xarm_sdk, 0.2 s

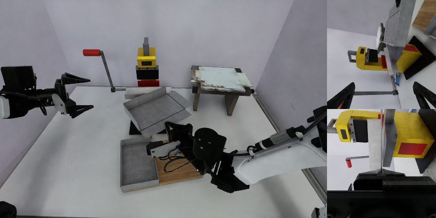R 296 -11 183, 84 54 -7, -2 -9 -100, 2. L 370 268 250, 40 -90 -17, -25 6 -97, 95. Camera -85 3 589, 75 0 -66, 1 -100 1
right.set_servo_cartesian([295.6, -11.2, 182.6, -93.8, -3.4, -56.8])
right.set_gripper_position(16)
left.set_servo_cartesian([369.6, 267.6, 249.9, -99.8, -11.7, -153.8])
left.set_gripper_position(845)

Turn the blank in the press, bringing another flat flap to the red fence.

right.set_servo_cartesian([303.4, -16.2, 215.0, -89.2, -1.5, -37.2])
right.set_gripper_position(0)
left.set_servo_cartesian([322.9, 229.4, 221.6, -96.3, -6.3, -158.6])
